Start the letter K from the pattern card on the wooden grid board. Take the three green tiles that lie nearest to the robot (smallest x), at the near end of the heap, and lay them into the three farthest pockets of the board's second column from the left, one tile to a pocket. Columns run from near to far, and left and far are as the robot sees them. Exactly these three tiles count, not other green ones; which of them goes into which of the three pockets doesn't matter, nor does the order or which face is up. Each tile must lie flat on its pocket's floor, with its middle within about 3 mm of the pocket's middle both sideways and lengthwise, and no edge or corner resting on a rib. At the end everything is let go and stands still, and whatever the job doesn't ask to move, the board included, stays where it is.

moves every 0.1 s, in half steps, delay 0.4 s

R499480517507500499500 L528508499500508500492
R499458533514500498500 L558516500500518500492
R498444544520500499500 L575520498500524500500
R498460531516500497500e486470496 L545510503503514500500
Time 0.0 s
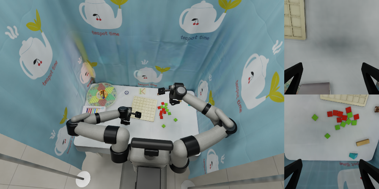C558 R559745395500600501505499600089e608689323 L478791376501600499490499400089e418705329

R499464530516500497500e485468495 L543508507503512500492e530500535
R498454534517500498500 L555514505501516502492e539504545
R495438546523500499500 L577512507502522499500
R496460530514498498500 L552506505503516497500
R498464528513498497500 L542510503503514500492
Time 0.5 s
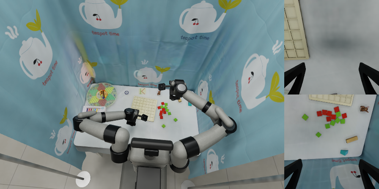C558 R559738402501599511506489599089e606686324 L490795374502600498477498403080e423711337

R500454537517500498500e484480500 L555516502501518502492
R498442547521500497500e483476502 L577518500501522502500
R497458527514500498500 L549508502503514500500
R495484510 L547508502502514499492
R500494503 L555514505501518502492
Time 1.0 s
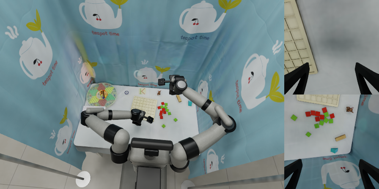C558 R558729409501597522506478597089e604683324 L503799375501600499464499407067e431714346

R500496503 L575520498500524500500
R500496503 L553510497502516499500
R501496502 L547510502502514499492
R501496502 L555518502501518502492
Re495488494 L572520498500522500500
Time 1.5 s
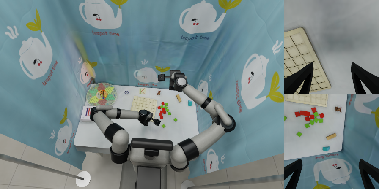C558 R557723414502596529506471595089e602681325 L517803375501600499450500413057e442719353

Re495488494 L552510492499516498500
L547512496500514500494
L555520500501518502494
L571520497500522500500
L552510492500516500500
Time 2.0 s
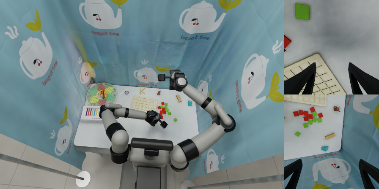C558 R558723414502595531505469595089e602680324 L530806375501600500438501421049e452723359

L540510497500508500500
L538512498500508500500
L538514498500508500500
L537508494500506500500
L527508498498504501500
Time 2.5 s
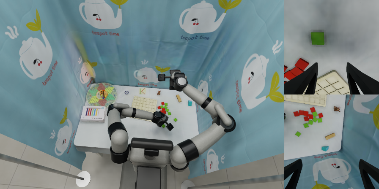C558 R558722414502595530505470595089e602679324 L544810375501600500427501431043e464727361

L517504498
L510506499
L507510502
L507512502
Re496490495 L506512500
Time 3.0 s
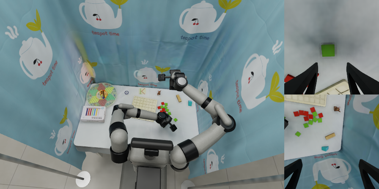C558 R558722414502595530505470595089e601679324 L551813374501600500424501435043e471729362

Re495490494 L507510499
R500496500 L507510499
L507510502
L506506500
hold
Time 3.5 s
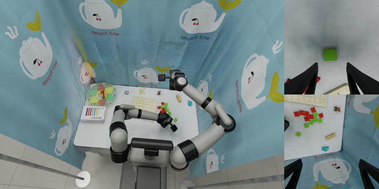C558 R558723414502595530505470595089e601678324 L553815374501600499424500435043e473731362

hold
hold
hold
hold
hold
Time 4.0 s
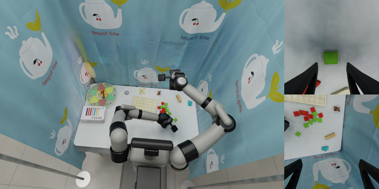C558 R558722414502595530505469595089e601678323 L553817374501600499424500435043e474732362

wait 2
L500512500500498500500
L500522500502496499500
L500524497500496500500
L499518498
L501512502500496500500
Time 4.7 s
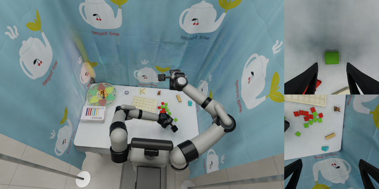C558 R558722414502595530505470595089e601678323 L554817374501600500424500435043e474732361

L501510502
L502510499
L500510500500496500500
L500512500
L500510500
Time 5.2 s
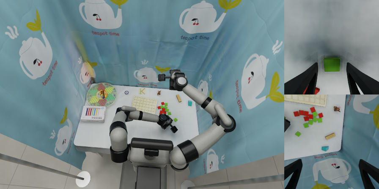C558 R558722414502595530505470595089e601678323 L554822374501600500426500433043e475735361

L499504498
hold
hold
hold
hold
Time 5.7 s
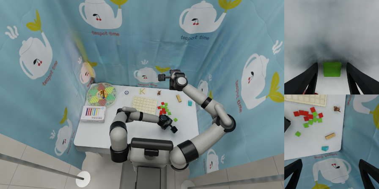C558 R558722414502595530505470595089e601678323 L554824374501600500427500431043e475737360

hold
L502500499500500500476
L502500499500500500476
L499500498500500500488
L497500500500498500495
L498500501500498500495
L500500500500500500495
L502500499500500500505
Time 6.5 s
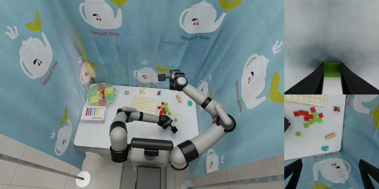C558 R558722414502595530505470595089e601678323 L554824374501600500427501432024e476737360

hold
L497476503
L495452504
L497460505
L495484510
L494498502
hold
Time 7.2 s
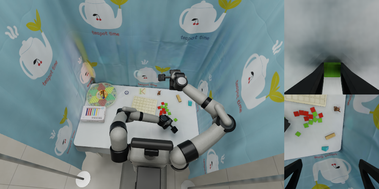C558 R558722414502595530505470595089e601678323 L554822374501600500427501432024e475737360

hold
hold
hold
hold
hold
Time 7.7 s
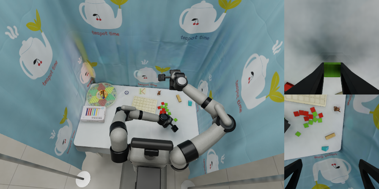C558 R558722414502595530505470595089e601678323 L554818375501600501427502432024e474734361

hold
L487486519502496499500
L475472535500490497500
L470466550502486496500
L468466549502486496500
L464482550500486494500
L457494561502486496500
L456504559500486497500
L459504559500486494500
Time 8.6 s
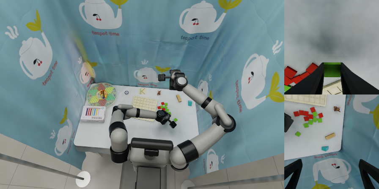C558 R558722414502595530505470595089e601678323 L549813381503600500432503427024e469731362

L457504564500484494500
L455508558500484497500
L456508556502484496500
L459506559500484494500
L456508559499484496500
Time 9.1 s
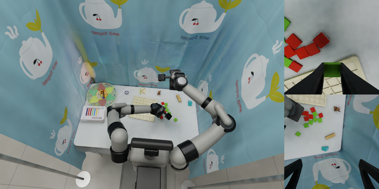C558 R558722414502595530505470595089e601678323 L540810395508600501442505419024e461729361

L455508558500486494500
L458508555500486494500
L456508556499484496500
L456506556499484496500
L458506558500486494500
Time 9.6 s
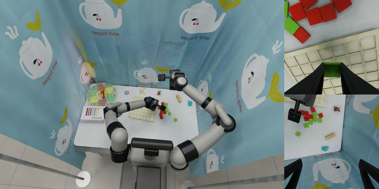C558 R558722414502595530505470595089e601678323 L530810410511599503454508412024e457730360

L459508554500486494500
L457510554499484496500
L458508555499486496500
L462506554499486496500
L476514545499492496500
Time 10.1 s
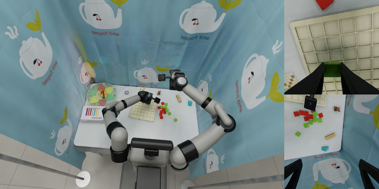C558 R558722414502595530505470595089e601678323 L520810424515599505466510406024e455730360

L480522538500494497500
L480528528
L487524522499498498500
L492516518
L496514514499498498500
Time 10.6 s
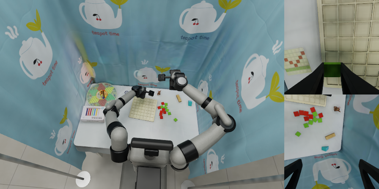C558 R558722414502595530505470595089e601678323 L508812439518598507478510403024e458732361

L498516501
L501518492
L498518491
L499516493
L500514494
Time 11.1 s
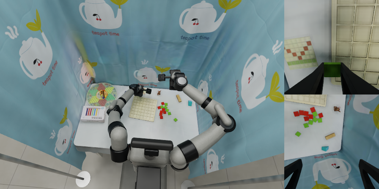C558 R558722414502595530505470595089e601678323 L504815444519598507482510402024e463733363

L498514494
L498514494
L499512496
L500508497
L502506499
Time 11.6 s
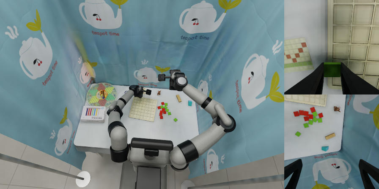C558 R558722414502595530505470595089e601678323 L504817443519598506482510402024e463734362

L502504499
L502506499
L502506499
L502504499
hold
hold
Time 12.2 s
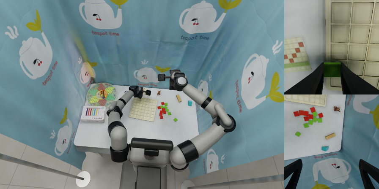C558 R558722414502595530505470595089e601678323 L504819443519598506482510402024e462735362

hold
L497504497
L495508494
L493510492
L492508494
L495506494
L495506494
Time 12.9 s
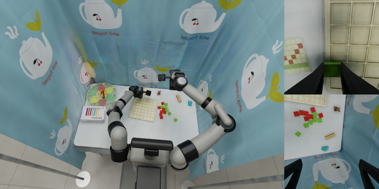C558 R558722414502595530505470595089e601678323 L504819442519598506481510402024e462735362

L496504495
L496502498
hold
hold
hold
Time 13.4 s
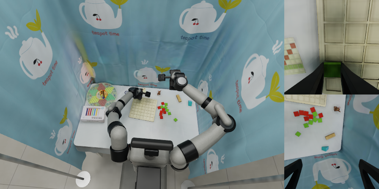C558 R558722414502595530505470595089e601678323 L503821441519598506480510402024e461736361

hold
hold
L494500500
L492500497
L489500496
L494500500
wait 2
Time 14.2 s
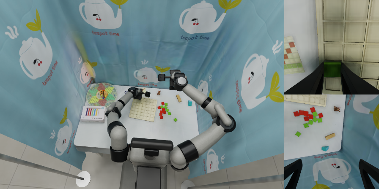C558 R558722414502595530505470595089e601678323 L502821440519598506481510402024e460736361

hold
hold
hold
L502500499501500502514
L500500500501500502507
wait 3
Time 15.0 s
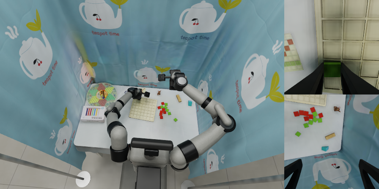C558 R558722414502595530505470595089e601678323 L501821440519598507481510402026e459736361

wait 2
L500472500500500500507
L500444500500500500507
L497450505
L495474510
L496496501
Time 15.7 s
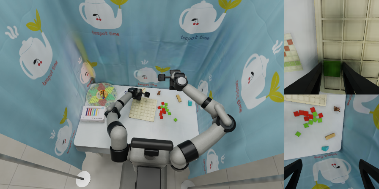C558 R558722414502595530505470595089e601678323 L501821440519598507481510402032e459736361

hold
hold
hold
L524492482498506501500
L548484467498512504500
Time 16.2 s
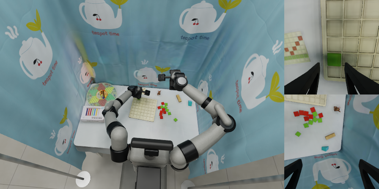C558 R558722414502595530505470595089e601678323 L501814440519598508481511402037e456732361

L562476465501516504500
L561476473503516503500
L562486470501516504500
L561494466501514504500
L569492464503516503500
L566488469504516505500
L564490471503516503500
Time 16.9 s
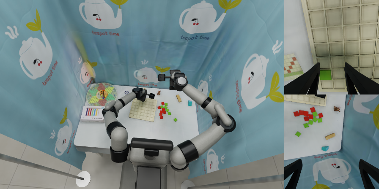C558 R558722414502595530505470595089e601678323 L510813433516599505472509404037e455731360

L566490469503516503500
L566492466501516504500
L566490466501518504500
L567490468503518503500
L566490466504516505500
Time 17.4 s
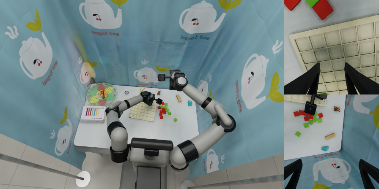C558 R558722414502595530505470595089e601678323 L526813422513599502459507409037e461732361

L565492468503516503500
L569490467503516503505
L566490466503516503505
L562494468501516504500
L559494470502516506500
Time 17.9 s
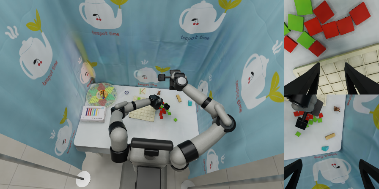C558 R558722414502595530505470595089e601678323 L541813412509600500447505415037e469732362

L562496468502516506500
L565494465501516504500
L566494466503516503500
L565496465501516504500
L562498462500516503500
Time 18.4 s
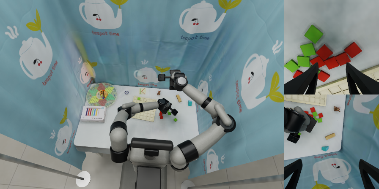C558 R558722414502595530505470595089e601678323 L556813402505600500436503424042e479733362

L556506467501512502500
L544516475501508502500
L534520478
L530514482500504500500
L526510488
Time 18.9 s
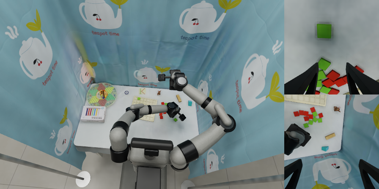C558 R558722414502595530505470595089e601678323 L571812394502600500427501432042e492733361

L520506493
L515508495
L510510499
L508512501
L508510501
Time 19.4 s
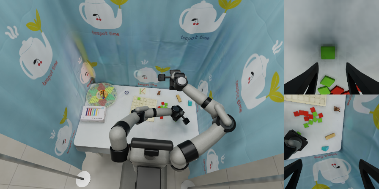C558 R558722414502595530505470595089e601678323 L578816389501600499425500434042e499735358

L509508498
L510508499
L508508501
L507504502
L504500502
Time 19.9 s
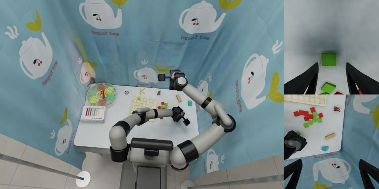C558 R558722414502595530505470595089e601678323 L579819388501600499425500434042e501736357

L504498505
L503498503
L504498505
L504498505
L503498503
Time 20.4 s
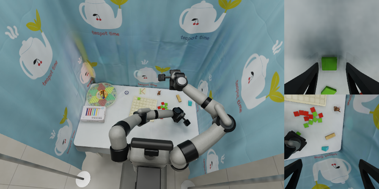C558 R558722414502595530505470595089e601678323 L580820388501600499425500434042e502737356

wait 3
L501506502
L501512502
L502514499
L502514499
L502512499
L500512497
L502510499
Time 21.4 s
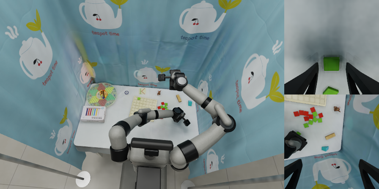C558 R558722414502595530505470595089e601678323 L580821388501600500424501435042e503737356

L502508499
L503504497
hold
hold
L502502496
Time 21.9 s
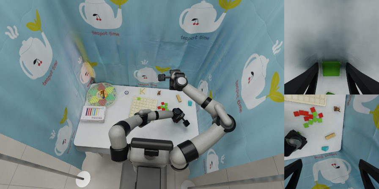C558 R558722414502595530505470595089e601678323 L580824389500600500424501435042e504738355

L500502497
L500502497
hold
L502502496
L502502496
L502502496
L500502497500498500476
L500502497500498500476
L500502497500498500488
L499502498498498501495
L499502498498500501495
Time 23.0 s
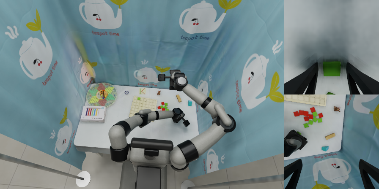C558 R558722414502595530505470595089e601678323 L580824389500600500424501435037e505738355

L500502497500500500495
L499502498500500500505
hold
L497476500
L494452502
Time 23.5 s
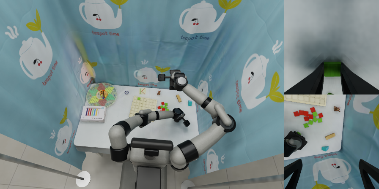C558 R558722414502595530505470595089e601678323 L581824389501600501424501435024e505738355

L494460508
L492484512
L491500505
L494498502
L498496501
L498496501
hold
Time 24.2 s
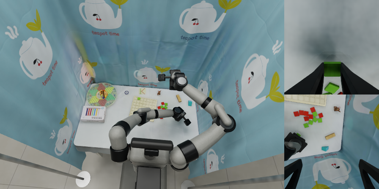C558 R558722414502595530505470595089e601678323 L581818389501600501424502435024e502736356

hold
hold
hold
hold
hold
L481486511500494500500
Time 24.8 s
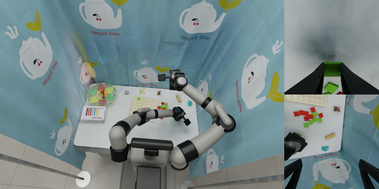C558 R558722414502595530505470595089e601678323 L581818389501600501424501435024e501736357

L464472523500488497500
L452468533500486497500
L449468536500486497500
L443482539500486497500
L439494542502484496500
L430502545502482496500
L455502531502488496500
L459498533502488496500
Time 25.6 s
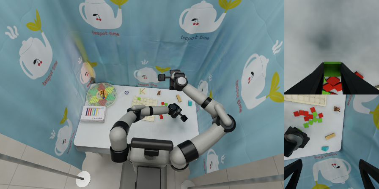C558 R558722414502595530505470595089e601678323 L572812393503600500430502428024e492734360

L452498533500486494500
L442496543500484494500
L451504535502488499500
L457500532503490497500
L454496532502488493500
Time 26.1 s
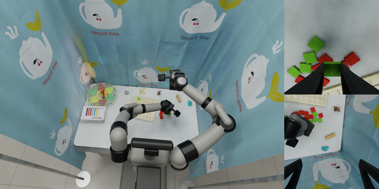C558 R558722414502595530505470595089e601678323 L558812401506600500439504421024e480733362

L442496543502484493500
L449504533502488499500
L459502525502490496500
L457498530502488493500
L442498543502484493500
